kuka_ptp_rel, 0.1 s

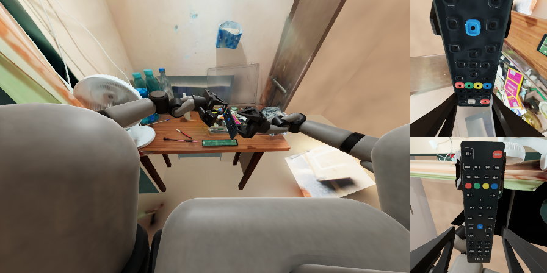R joints -33 60 -39 -104 124 64 -47, 421 -54 203, -4 95 30, -1 30 -95, 60. L joints -47 56 -46 -114 -29 -34 -12, 494 -13 211, 26 -92 -31, -2 31 -95, 41. Torso joints 560. Base. Camera 64 62 461, 72 0 -70, 0 -100 0

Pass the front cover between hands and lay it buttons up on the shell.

R: PTP_REL {A1 -0.35, A2 -0.29, A3 -0.43, A4 0.00, A5 0.53, A6 -0.49, A7 0.62}
R: GRIP(61.3)
L: GRIP(30.8)
